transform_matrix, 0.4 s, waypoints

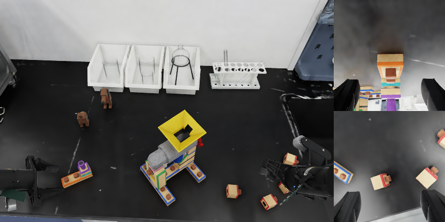R 284 -249 177, 43 18 -88, -30 -89 -33, 56. L 308 392 46, 35 -61 -71, 88 48 2, 60. Camera -1 24 766, 65 3 -76, 5 -100 0
right matrix: 0.849 -0.303 0.433 0.284 -0.410 -0.894 0.180 -0.249 0.332 -0.330 -0.884 0.177; gripper: 0.056
left matrix: -0.332 0.876 0.351 0.308 0.628 0.482 -0.611 0.392 -0.704 0.018 -0.710 0.046; gripper: 0.060

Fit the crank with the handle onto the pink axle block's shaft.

right matrix: 0.849 -0.302 0.433 0.284 -0.410 -0.894 0.181 -0.249 0.332 -0.332 -0.883 0.177
left matrix: -0.345 0.871 0.349 0.319 0.618 0.491 -0.614 0.371 -0.707 0.004 -0.707 0.017; gripper: 0.061
